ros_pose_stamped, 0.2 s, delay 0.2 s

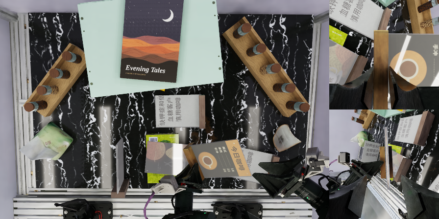R 272 -285 292, 53 76 -38, 26 -57 -78, 58. L 241 -101 162, 88 -9 -46, 27 -72 65, 23. Camera 516 4 1006, -10 -1 -100, 1 -100 1
right_pose: {position: {x: 0.2723, y: -0.2846, z: 0.2922}, orientation: {x: -0.830, y: 0.015, z: -0.312, w: 0.462}}
right_gripper: {position: 0.0584}
left_pose: {position: {x: 0.2412, y: -0.1008, z: 0.1625}, orientation: {x: 0.801, y: 0.299, z: 0.466, w: 0.229}}
left_gripper: {position: 0.0232}

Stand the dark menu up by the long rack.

right_gripper: {position: 0.0582}
left_pose: {position: {x: 0.2399, y: -0.1011, z: 0.1574}, orientation: {x: 0.807, y: 0.293, z: 0.463, w: 0.222}}
left_gripper: {position: 0.0000}
